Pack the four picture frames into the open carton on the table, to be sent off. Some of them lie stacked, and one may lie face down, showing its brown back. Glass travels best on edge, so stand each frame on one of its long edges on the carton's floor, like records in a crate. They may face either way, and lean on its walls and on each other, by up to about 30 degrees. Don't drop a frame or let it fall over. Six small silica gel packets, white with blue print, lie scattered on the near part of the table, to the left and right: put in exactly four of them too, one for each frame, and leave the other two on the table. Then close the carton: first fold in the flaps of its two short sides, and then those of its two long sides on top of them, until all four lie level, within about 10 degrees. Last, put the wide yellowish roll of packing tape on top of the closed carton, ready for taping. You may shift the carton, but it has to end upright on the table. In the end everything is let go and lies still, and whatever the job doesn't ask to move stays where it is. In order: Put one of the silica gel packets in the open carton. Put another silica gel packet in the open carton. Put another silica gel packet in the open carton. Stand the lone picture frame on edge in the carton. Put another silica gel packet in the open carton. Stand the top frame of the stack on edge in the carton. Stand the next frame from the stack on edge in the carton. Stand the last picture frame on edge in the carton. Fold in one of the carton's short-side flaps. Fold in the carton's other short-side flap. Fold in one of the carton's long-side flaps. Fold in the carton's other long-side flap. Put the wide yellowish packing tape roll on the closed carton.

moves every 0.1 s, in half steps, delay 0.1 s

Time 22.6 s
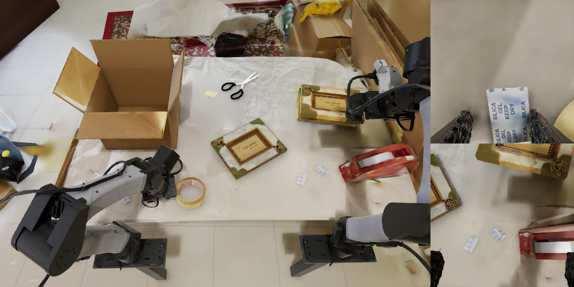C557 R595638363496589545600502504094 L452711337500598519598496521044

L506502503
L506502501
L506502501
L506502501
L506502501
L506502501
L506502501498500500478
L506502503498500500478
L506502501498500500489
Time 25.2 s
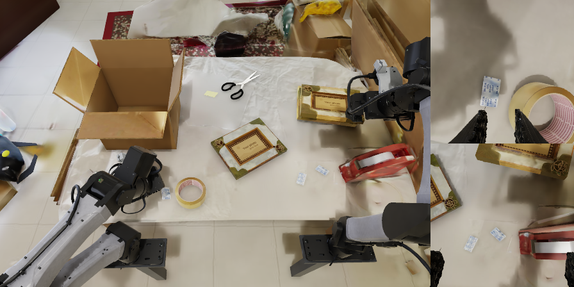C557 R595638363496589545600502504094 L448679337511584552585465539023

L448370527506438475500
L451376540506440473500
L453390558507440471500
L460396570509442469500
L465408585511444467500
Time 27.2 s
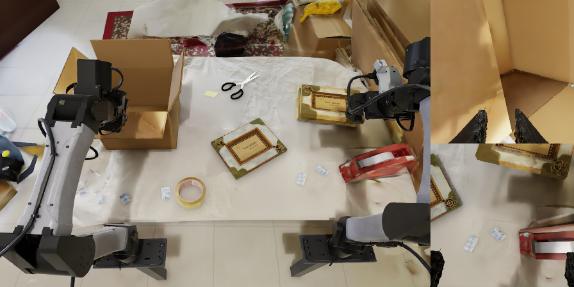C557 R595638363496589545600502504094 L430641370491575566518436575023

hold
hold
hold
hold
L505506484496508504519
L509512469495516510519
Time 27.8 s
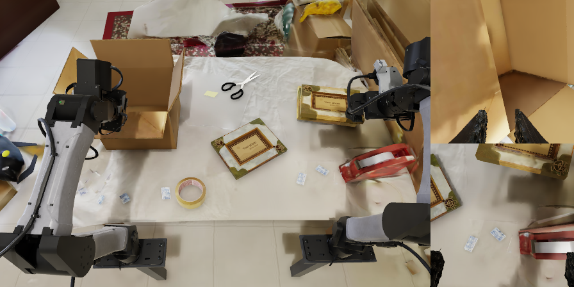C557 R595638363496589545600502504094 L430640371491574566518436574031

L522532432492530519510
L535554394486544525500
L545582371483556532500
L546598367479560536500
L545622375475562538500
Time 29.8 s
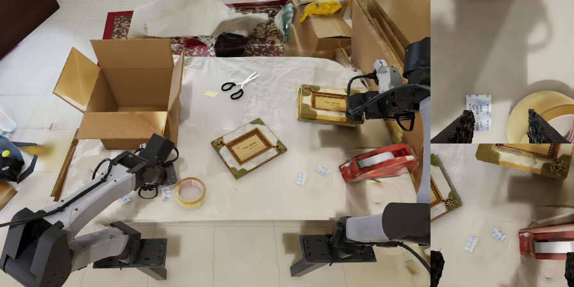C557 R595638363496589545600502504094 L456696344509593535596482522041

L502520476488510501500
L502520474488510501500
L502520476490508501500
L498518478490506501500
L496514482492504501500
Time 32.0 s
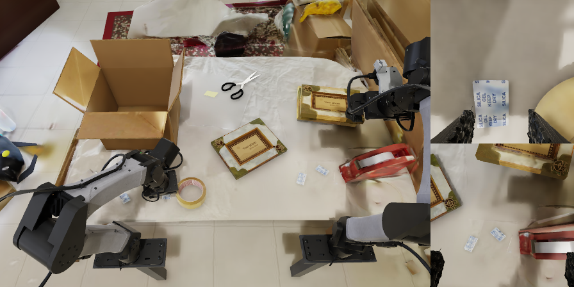C557 R595638363496589545600502504094 L454708337503599513598494520041

L496516496494498505500
L496514498494498505500
L496512498496498504500
L498510500496498504500
L500504504
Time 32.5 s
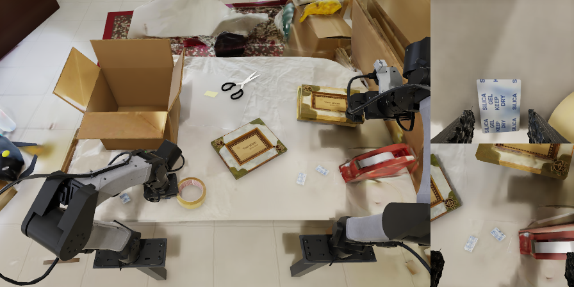C557 R595638363496589545600502504094 L454711336500600508598498520041

L500502504
L501500506
L501500506
L499500506
L499500506
L501500506
L501500506
L501500506502498500481
L501500506502498500481
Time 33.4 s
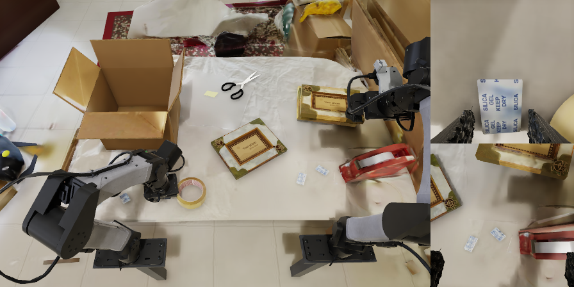C557 R595638363496589545600502504094 L454712335500600508598499520032

L500500504502498500490
L503500506
L501500506
L501500506
L500500504502500500506
L500500504
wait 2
L503496506504500500500
L503490508506500497500
L505480514512500495500
L508468519517498492500
L512458525525500490500
L512450527527498488500
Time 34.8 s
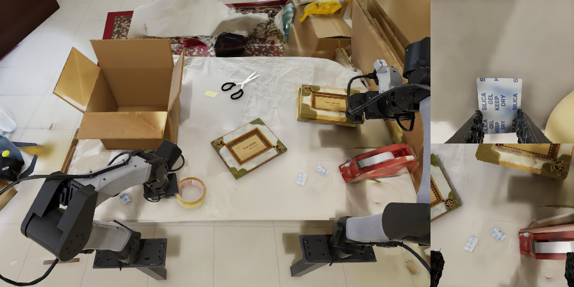C557 R595638363496589545600502504094 L454709337502599512598496520026

L508462521521498490500
L503476514514498495500
L501486510508498497500
L501488508508498497500
L501488508508498497500
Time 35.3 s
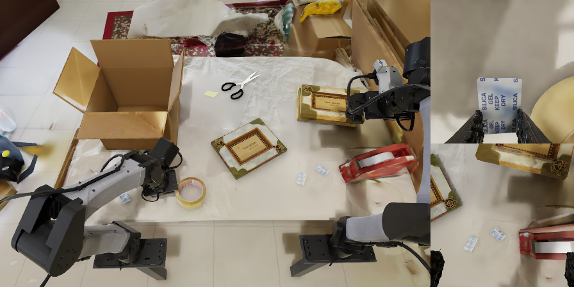C557 R595638363496589545600502504094 L455706338505598517598492520026

L503488508508500497500
L501490508506500497500
L501492506
L500496504
L500496504
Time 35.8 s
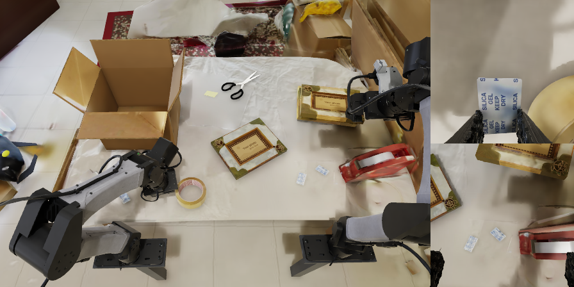C557 R595638363496589545600502504094 L455705339506598520598490520026

L500498504
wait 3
L498490502504498500500
L496482500508494497500
L489450467514480495500
L480426430515468493500
L473392422511458491500
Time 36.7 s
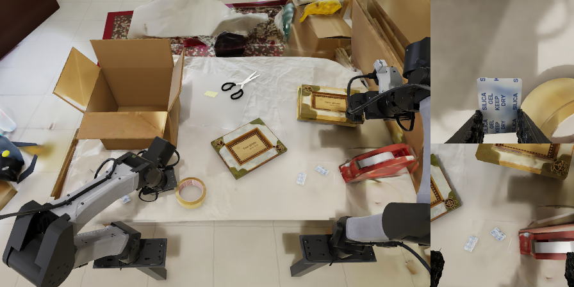C557 R595638363496589545600502504094 L456696338511594532595481523026

L464378429501450492500
L459362474493446493500
L463354507491448491500
L463364537489448491500
L465378557485450489500
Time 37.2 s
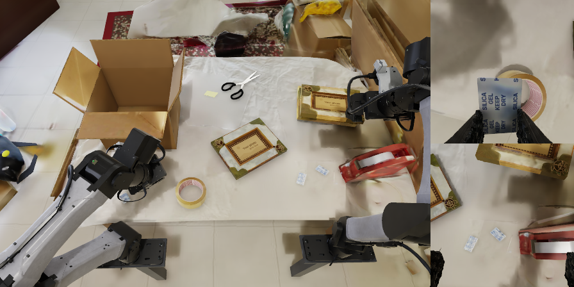C557 R595638363496589545600502504094 L452664338512588545581465547026

L473400581481454486500
L477414598482454482500
L482440618484456479500
L488462630484458477500
L488486640486458475500
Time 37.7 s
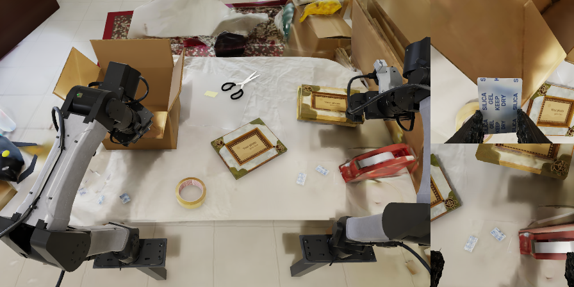C557 R595638363496589545600502504094 L445646364504590544559462572026

L491504647488458475500
L493534649490458475500
L495552651492458475500
L497576647498460474500
L499590649504460476500
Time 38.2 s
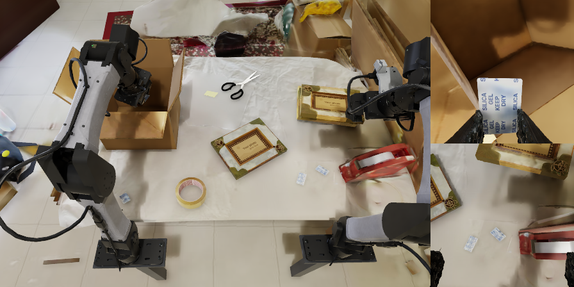C557 R595638363496589545600502504094 L441651394502592540533461586026

L502610638508462477500
L504618636512464479500
L509632622514466481500
L509654606511468483500
L514660585507474487500
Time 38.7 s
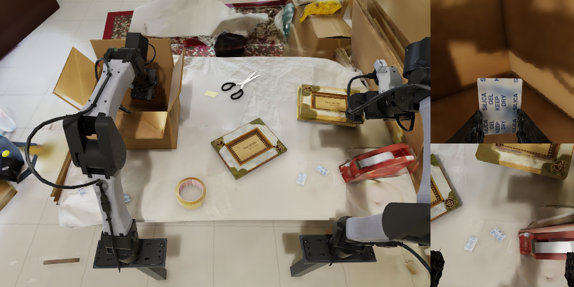C557 R595638363496589545600502504094 L441674415502590543510457590026

L519656575507478491500
L517634557506484495500
L512618545504488498500
L513600535502494500500
L512592525
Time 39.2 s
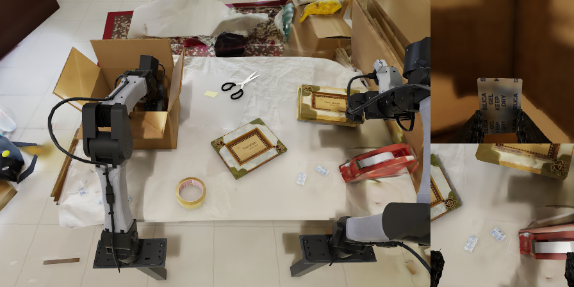C557 R595638363496589545600502504094 L442697424501589545500455589026

L509578513
L509568505496498500500
L508552501
L508544499494498501500
L508544495492500501500
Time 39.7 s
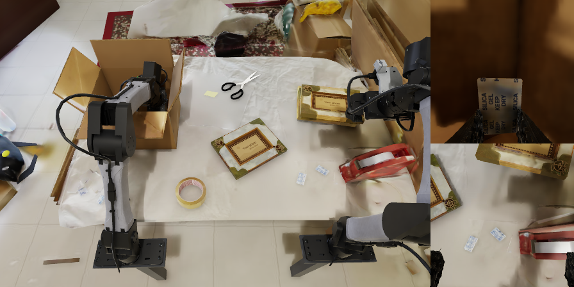C557 R595638363496589545600502504094 L442702427501588547500453588026

L508544495492500501500
L508544495492500501500
L508544495492500501500
L506536495494500501500
L506520497
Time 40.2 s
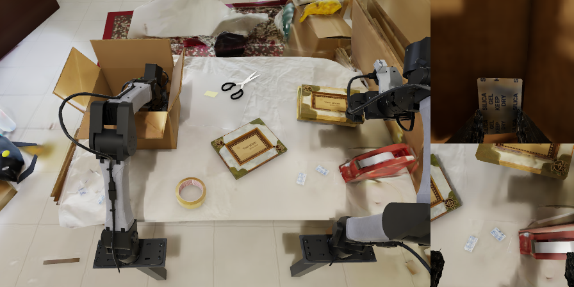C557 R595638363496589545600502504094 L443707426501590544500456590026

L502504500
hold
hold
L498502496
hold
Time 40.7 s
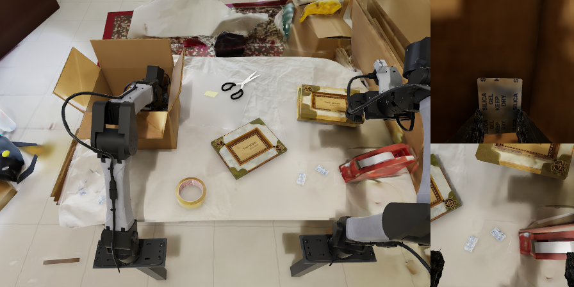C557 R595638363496589545600502504094 L443708426501590544500456590026

hold
hold
L498496500
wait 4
L500496500
hold
hold
hold
L500496500
L500496500500500500523
L500496500500500500523
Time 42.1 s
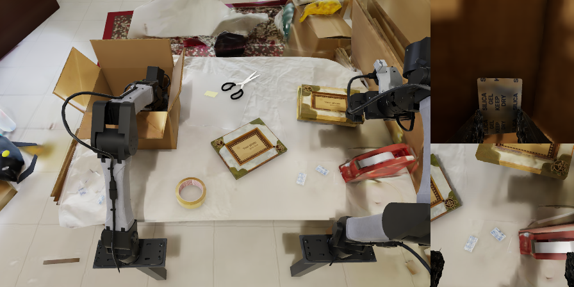C557 R595638363496589545600502504094 L443708426501590544500456590035

L500496500500500500513
L499502490
L499504490494500501500
L499502490
L501502490
L499504490494500501500
L498496482492500501500
L500486476490500501500
L499456464488502501500
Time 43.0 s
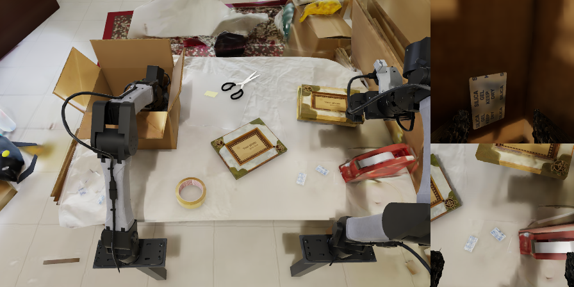C557 R595638363496589545600502504094 L443708426500590545500455590048

L496424456488502501500
L490376451492506501500
L482332457500510500500
L478304458506516501500
L475302448506522503500
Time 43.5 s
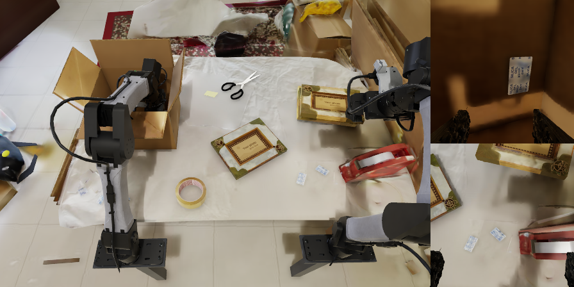C557 R595638363496589545600502504094 L441690416499594535502465594048

L474320430503526506500
L476336416501528508500
L481350403501532510500
L481354397505534512500
L480370383509536513500
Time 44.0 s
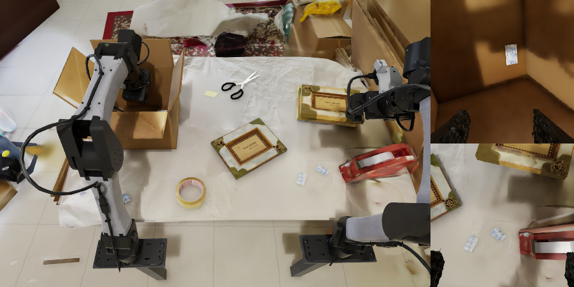C557 R595638363496589545600502504094 L436659401498593536516465592048

L477384376513538515500
L476418362514540517500
L475452354512542519500
L477490355510542519500
L478508361510544521500
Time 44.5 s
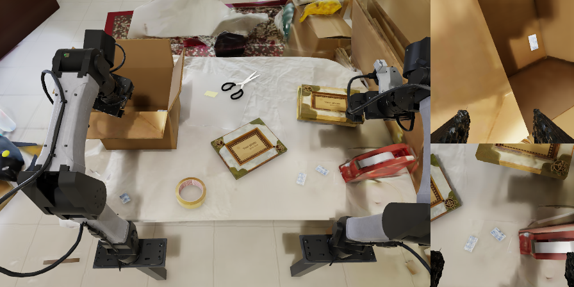C557 R595638363496589545600502504094 L430644369496592540537464586048

L479534375512546521500
L478552390514548523500
L479580420514548523500
L478596452516548525500
L477614492516546525500
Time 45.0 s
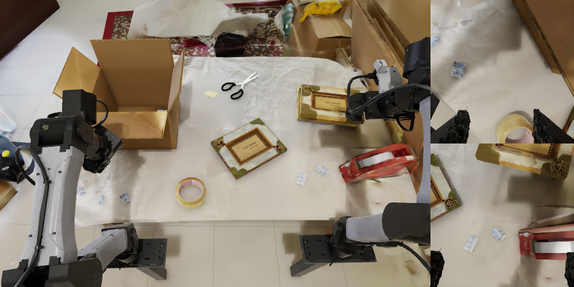C557 R595638363496589545600502504094 L424660338493593537559474577048

L476622518516546525500
L476622544514542523500
L475616558514540521500
L480594568516534517500
L482578568515528515500
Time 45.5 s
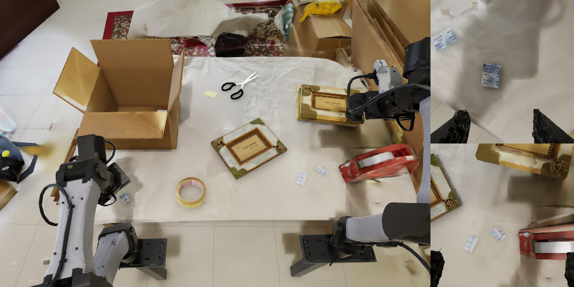C557 R595638363496589545600502504094 L421690332492595529575486565048

L485552562513520511500
L489534551513514509500
L488510545517510509500
L488498541519508508500
L489494539517506507500
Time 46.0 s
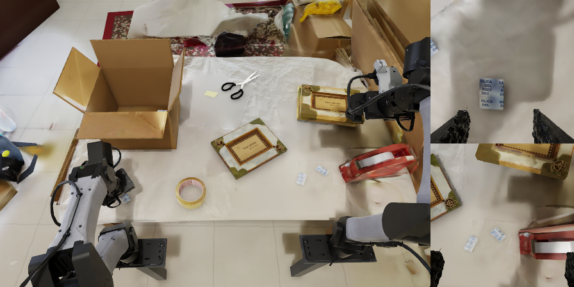C557 R595638363496589545600502504094 L420699335492596527579489560048

L491494535515506507500
L491494533514506505500
L491496533514506505500
L493496529512504505500
L494496523510502503500
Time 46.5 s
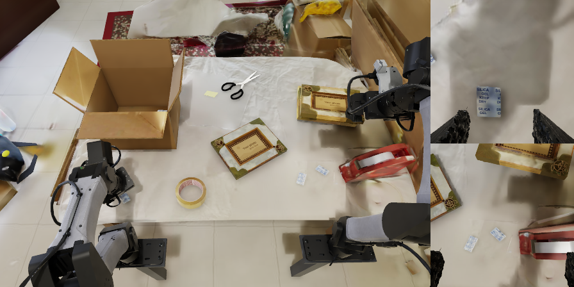C557 R595638363496589545600502504094 L420699337491595530581489558048

L495496516508500501500
L497496510
L498500504
L500500502
hold
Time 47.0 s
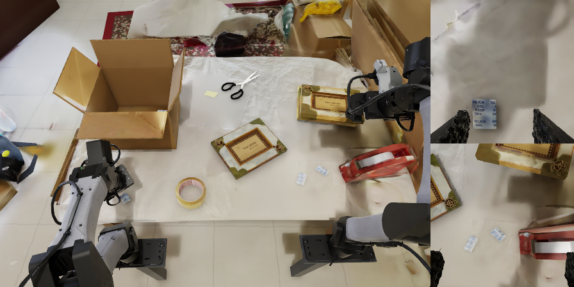C557 R595638363496589545600502504094 L419699340491594534581487557048

hold
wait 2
L502508496494500499500
L501516492490500497500
L499530486480498496500
L498542482473498494500
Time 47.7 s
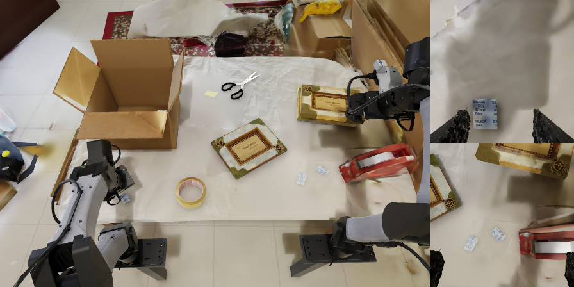C557 R595638363496589545600502504094 L419701339492595529581490558048

L500542480473500494500
L502536482475500494500
L503526486482500496500
L503522486484500495500
L501516488488500497500
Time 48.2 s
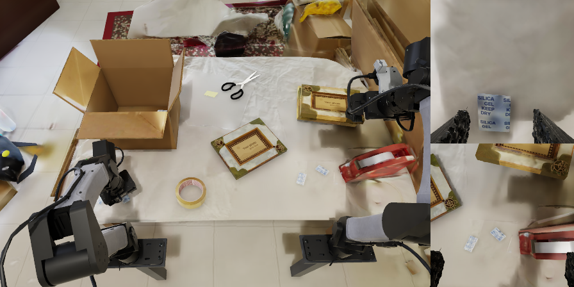C557 R595638363496589545600502504094 L419709335496599512580496560048

L501514490490502497500
L503510490492502499500
L503508490492502499500
L503506492494502499500
L503504492494502499500
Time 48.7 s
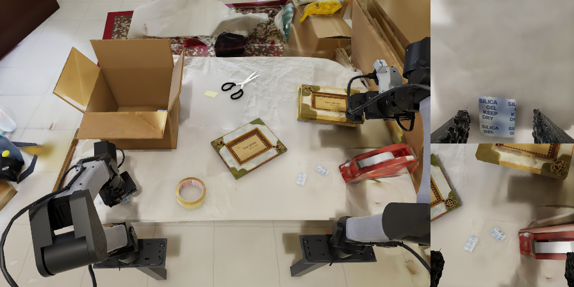C557 R595638363496589545600502504094 L419711334497600508580498560048

L503502492
L503500492
L503500492
L501500494
L502500496
L502500496
L502500496
L502500496
L502500496
L502500496
L500500496
L500500496
L500500496498500500471
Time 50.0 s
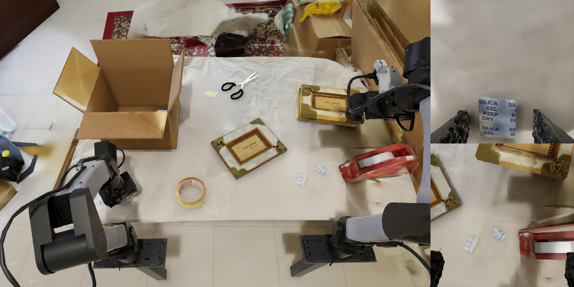C557 R595638363496589545600502504094 L419712334497600507580498560048

L502500496498500500471
L502500498498500498485
L502500498498498498495
L502500498498498500495
L502500498500500500495
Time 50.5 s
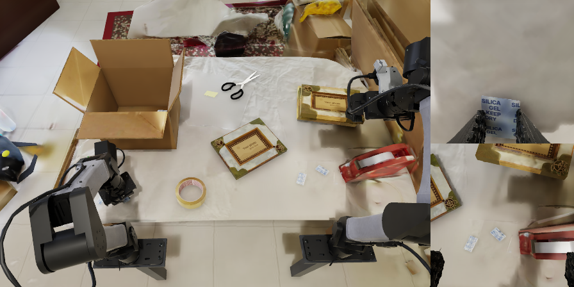C557 R595638363496589545600502504094 L419712334497600507580499560024

L502500498500498500505
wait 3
L498494502504498500500
L499488506508498501500
L495474514516498505500
L494460523527500506500
L493452529531500507500
L493452529533500509500
L496468520523500506500
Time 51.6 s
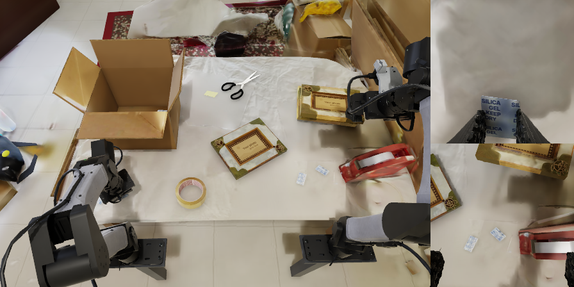C557 R595638363496589545600502504094 L419706336494598519580494559024

L497480514514500503500
L497492508506498501500
L499494506
L499494508506500501500
L497494510506500501500
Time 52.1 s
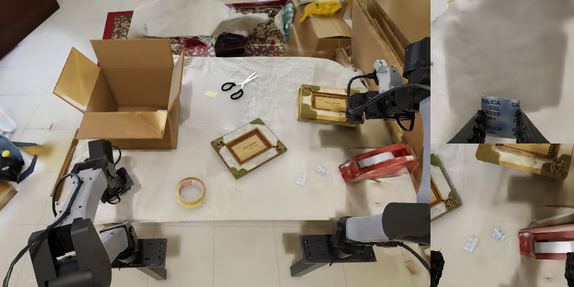C557 R595638363496589545600502504094 L418704337493597523580492559024

L497494510506498501500
L497494510506500501500
L499494508
L499496506
L499498506
L498498504
L498500504
L498500504
L498500504
L500500504
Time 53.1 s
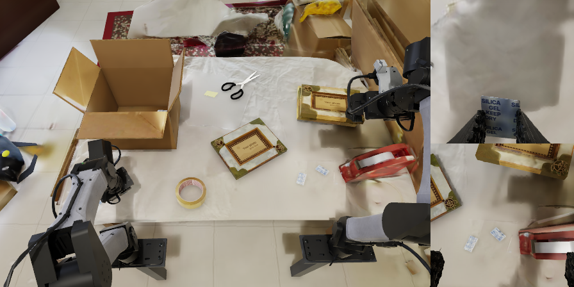C557 R595638363496589545600502504094 L418703337492597524580492559024

hold
hold
hold
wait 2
L502492496504498500500
L503484494506498499500
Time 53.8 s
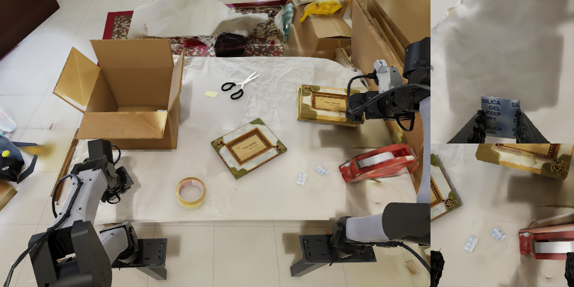C557 R595638363496589545600502504094 L418703338492596525580491559024

L508440475509488493500
L514402453509480487500
L517358460508470481500
L518332480508466477500
L523334506502464474500
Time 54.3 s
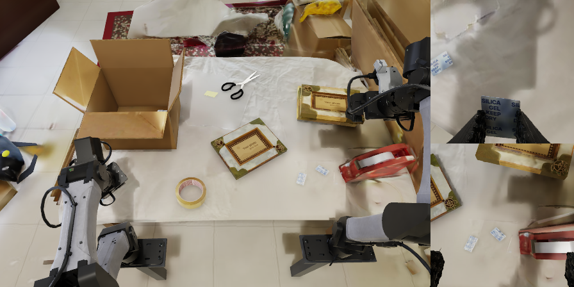C557 R595638363496589545600502504094 L418680338489591540573480565024

L526348520495464470500
L529368550491462469500
L531378574493462468500
L531406604493460470500
L527428624496458472500
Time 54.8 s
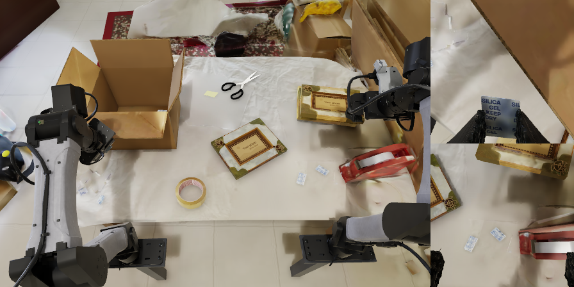C557 R595638363496589545600502504094 L421650354494590542555467577024

L527464640496460472500
L522486651496460476500
L520516655496460476500
L522534661500462478500
L520560657504464480500
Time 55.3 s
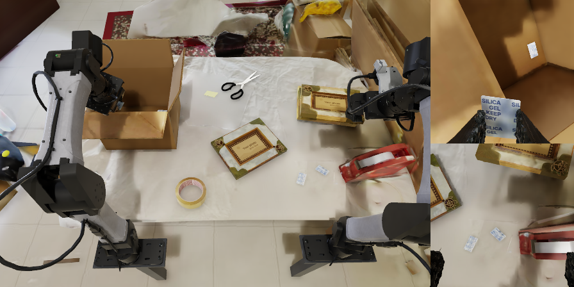C557 R595638363496589545600502504094 L425649386499592540532463587024

L518574659508466481500
L518594651513468483500
L517606647515468485500
L518622629517472484500
L518642613515474487500
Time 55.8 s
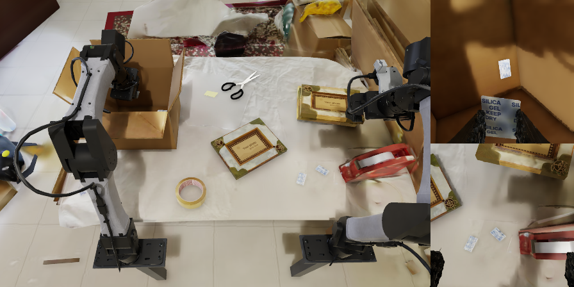C557 R595638363496589545600502504094 L428668412500591542512458590024

L514654589511480489500
L513652579509482491500
L510632565507488493500
L509616553508492495500
L506594540506496497500
